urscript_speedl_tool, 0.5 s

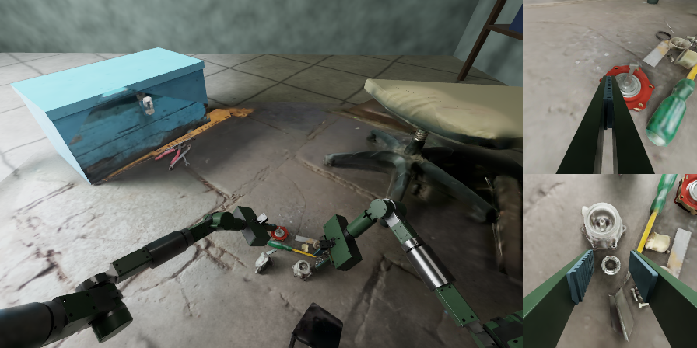R 195 771 441, -45 89 -3, -7 0 100, 42. L 42 791 589, 71 60 37, 47 0 -89, 0. Base. Camera 818, 0 66 75, 100 0 0

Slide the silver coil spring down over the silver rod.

speedl(in_tool([-0.002, 0.000, 0.005, 0.00, 0.00, 0.00]), a=5) # right
rq_move(134) # right
speedl(in_tool([0.001, -0.004, 0.013, 0.00, 0.00, 0.00]), a=5) # left
rq_move(255) # left
set_base([0.000, 0.000, 0.003])
